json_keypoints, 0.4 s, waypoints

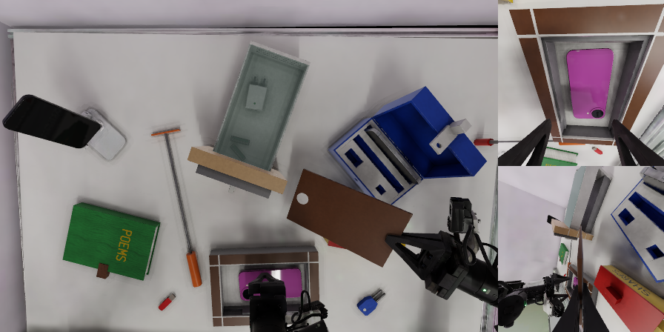R 371 -236 150, 34 85 -40, 18 -48 -86, 5. L 221 -16 76, 4 2 -100, -100 -4 -4, 82. Camera 537 8 599, -8 2 -100, 0 -100 -2
{"right": {"points": [330.4, -338.0, 197.9, 369.1, -230.0, 160.8, 373.6, -241.8, 139.3]}, "left": {"points": [216.1, -18.0, 196.0, 169.9, -17.8, 74.1, 271.7, -14.0, 78.1]}}

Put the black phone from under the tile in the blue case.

{"right": {"points": [330.7, -338.0, 198.5, 369.7, -231.2, 158.9, 373.2, -240.7, 141.7]}, "left": {"points": [209.9, -18.6, 192.9, 159.5, -21.7, 72.6, 261.8, -14.1, 73.2]}}
